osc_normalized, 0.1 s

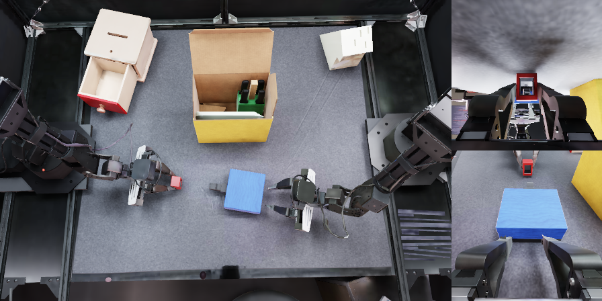R -127 -102 42, 17 85 -50, 98 -18 2, 40. L -77 156 26, -10 -81 -58, 99 -13 0, 27. Camera -285 9 1010, 29 0 -96, -2 -100 -1

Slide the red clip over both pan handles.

[0.000, 0.000, 0.000, 0.000, 0.000, 0.000, -0.49, -0.010, -0.043, 0.021, 0.002, 0.001, -0.015, 1.00]
